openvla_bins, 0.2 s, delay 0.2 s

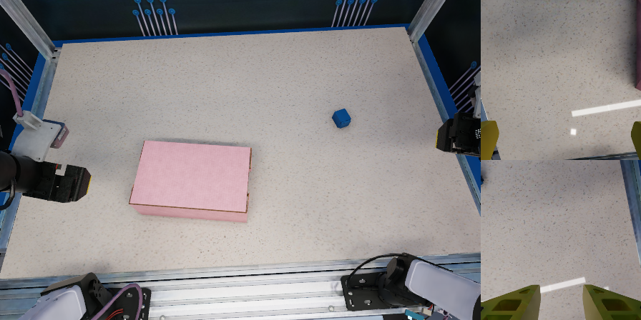R 410 -32 566, 8 10 99, 98 16 -9, 29. L -350 34 559, -3 13 99, 98 19 0, 92. Camera 696, -1 -42 -91

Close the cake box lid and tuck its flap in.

128 128 128 128 128 128 82 124 127 128 128 127 122 254
